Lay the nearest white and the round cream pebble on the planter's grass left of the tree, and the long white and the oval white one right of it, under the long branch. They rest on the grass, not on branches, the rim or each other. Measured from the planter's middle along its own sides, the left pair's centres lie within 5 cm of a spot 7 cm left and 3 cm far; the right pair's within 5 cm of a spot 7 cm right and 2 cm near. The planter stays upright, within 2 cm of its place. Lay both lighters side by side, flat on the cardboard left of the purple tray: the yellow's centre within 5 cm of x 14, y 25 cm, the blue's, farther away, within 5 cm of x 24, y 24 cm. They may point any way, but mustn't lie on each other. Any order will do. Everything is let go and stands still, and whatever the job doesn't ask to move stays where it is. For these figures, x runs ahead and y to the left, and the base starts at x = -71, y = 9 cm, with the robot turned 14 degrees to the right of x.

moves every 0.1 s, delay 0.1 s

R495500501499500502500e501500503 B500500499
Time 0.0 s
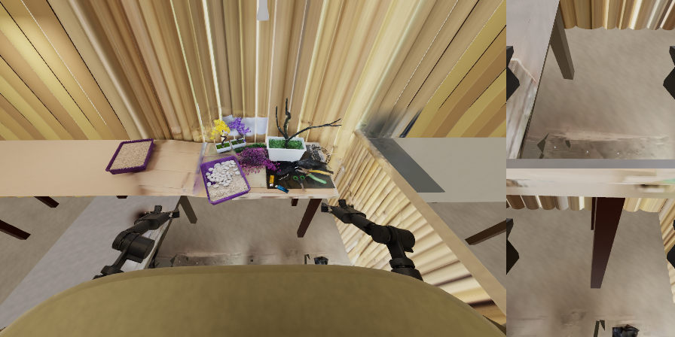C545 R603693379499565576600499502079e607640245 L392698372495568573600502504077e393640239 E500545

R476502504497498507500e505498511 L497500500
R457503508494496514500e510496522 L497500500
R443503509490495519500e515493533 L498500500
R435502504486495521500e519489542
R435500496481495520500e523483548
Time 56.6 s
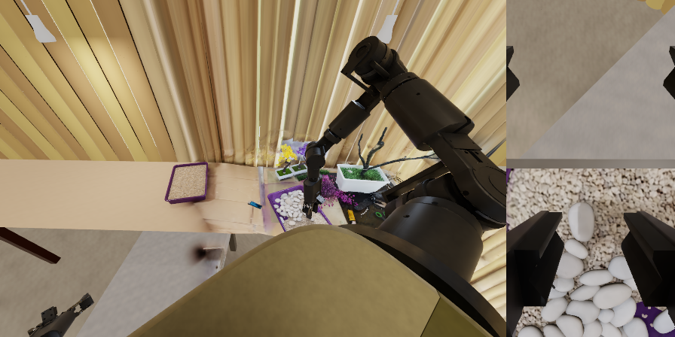C542 R566673365516598485427501432035e579524368 L331695283455568557580502560077e408637174 E466541

R502504501
R502503501
R502503501500500501500
R502503500
R502503501
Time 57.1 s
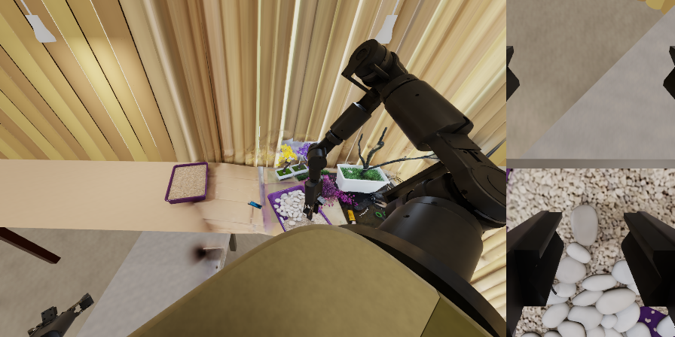C542 R567675365514598485427500432035e581525368 L331695283455568557580502560077e408637174 E466541

R502503501501500501500
R502503501
R502503501
R502503501
R502503500
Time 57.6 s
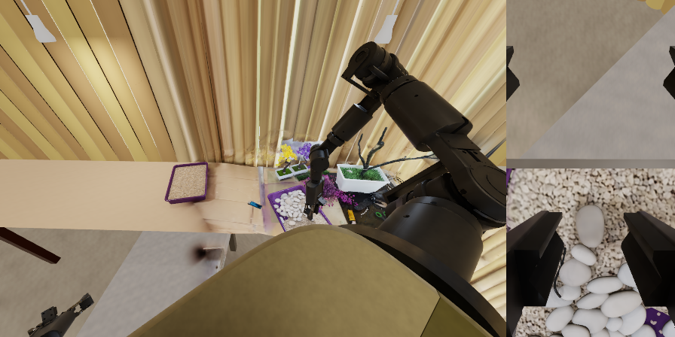C542 R568676366513598486427500432035e581526369 L331695283455568557580502560077e408637174 E466541

R501503500500499501500
R501503501
R501502501
hold
hold
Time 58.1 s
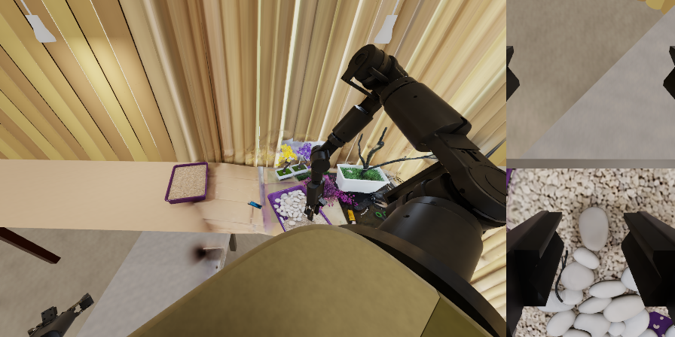C542 R568678366513598486427500431035e582527369 L331695283455568557580502560077e408637174 E466541

hold
R500502499500500500495
R500503499500500500495
R500503499499500499495
R499503499
R499503499
R499503499
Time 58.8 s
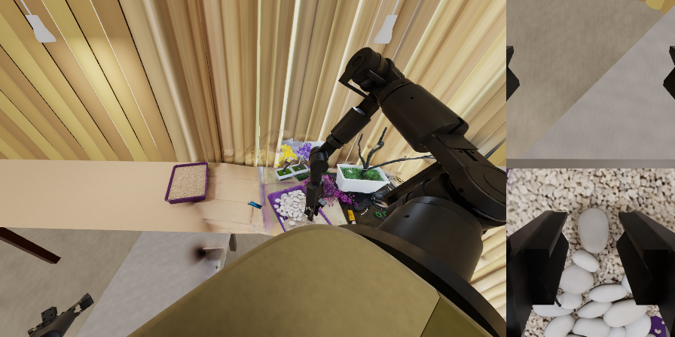C542 R568679366514598485428500431029e581529370 L331695283455568557580502560077e408637174 E466541

R499503499
R499503499499501499500
R500504499
R500504499
R500503500
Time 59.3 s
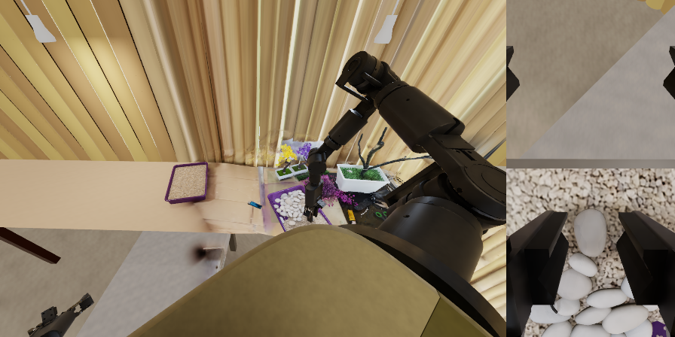C542 R568681365514598484427500432029e580530370 L331695283455568557580502560077e408637174 E466541

R500503500
R500503499
R500504499499500499500
R500503500
R500503500
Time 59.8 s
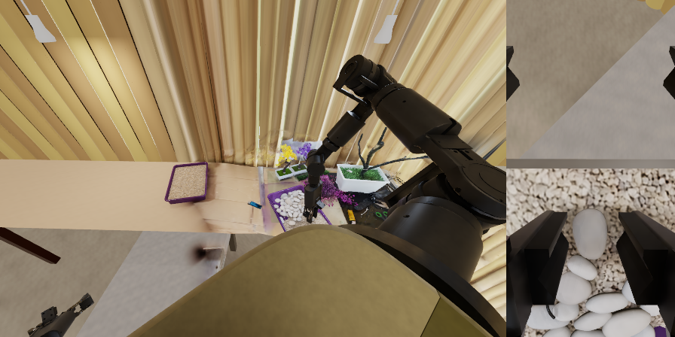C542 R568683365515598484427500432029e579532371 L331695283455568557580502561077e408637174 E466541

R500503500
R500503500
R500502500
R500502500
R500502500
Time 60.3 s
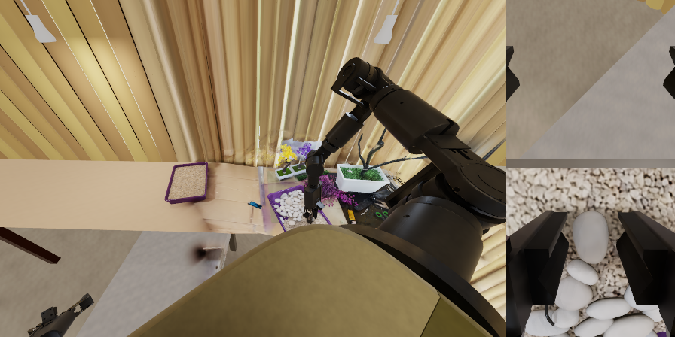C542 R568684365515597483427500432029e578533371 L331695283455568557580502560077e408637174 E466541

hold
R500502500
R500502500
R500502500
hold
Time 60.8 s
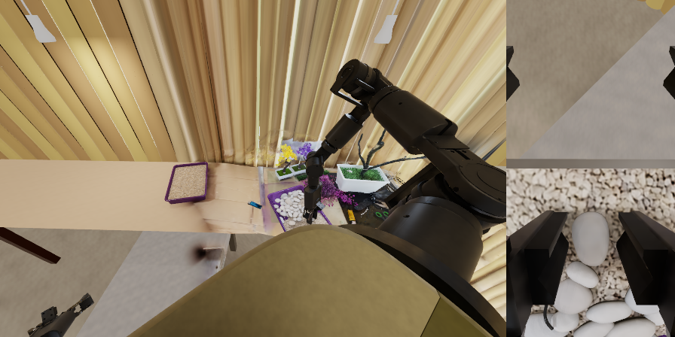C542 R568685365515597483427500432029e578534371 L331695283455568557580502560077e408637174 E466541

hold
hold
R500499500
R500498500
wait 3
R500500500500500500495
R500500500500500500495
R500500500500500500492
R500500500500500500492
R500500500500500500492
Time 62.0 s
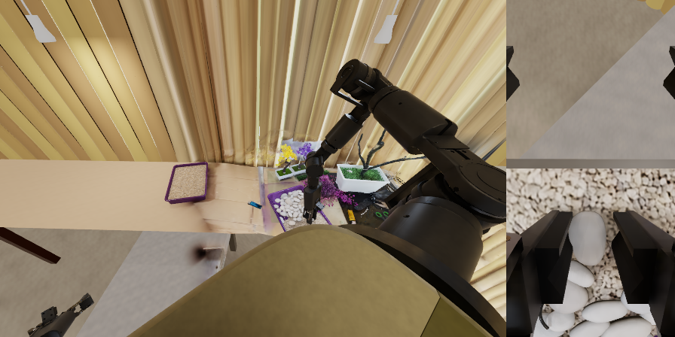C542 R567685365515597483427499432019e578534371 L331695283455568557580502560077e408637174 E466541

R500500500500500500492
R500500500500500500493
R500500500500500500495
R500500500500500500495
R500496500500500500506
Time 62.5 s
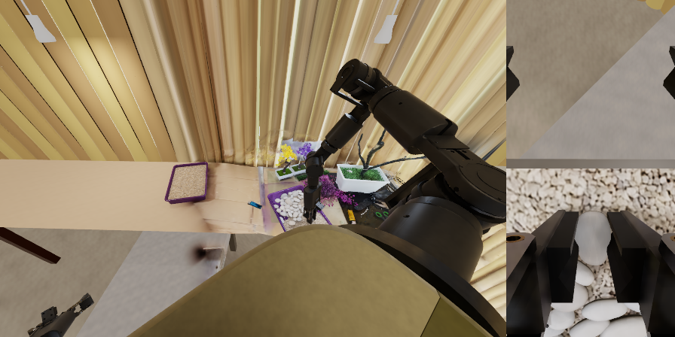C542 R567684365515597483427499432016e579532371 L331695283455568557580502560077e408637174 E466541

R501492500
R505472501501500500500
R508453502502500500500
R514448505504499501500
R520450507505499502500
